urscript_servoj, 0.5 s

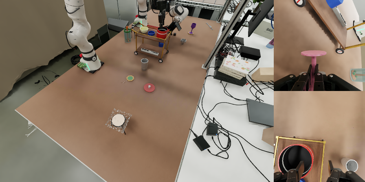R joints 23 14 21 -95 -15 113 41, 509 -111 344, 20 -4 -98, 14 -99 7, 54. L joints 8 31 -22 -121 -50 119 74, 444 232 81, -36 -74 -57, -59 -29 76, 9. Camera 825 -1088 780, -30 52 -80, 87 49 -1
servoj([0.4025, 0.2406, 0.3684, -1.6598, -0.2672, 1.9770, 0.7115]) # right
rq_move(98) # right
servoj([0.1459, 0.5434, -0.3895, -2.1119, -0.8786, 2.0789, 1.2988]) # left
rq_move(229) # left

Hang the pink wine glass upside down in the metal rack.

servoj([0.3989, -0.2845, 0.3980, -2.4845, -0.8532, 2.4241, 1.5893]) # right
rq_move(9) # right
servoj([0.3200, 0.5871, -0.5681, -2.2194, -1.0903, 1.8867, 2.0956]) # left
rq_move(255) # left
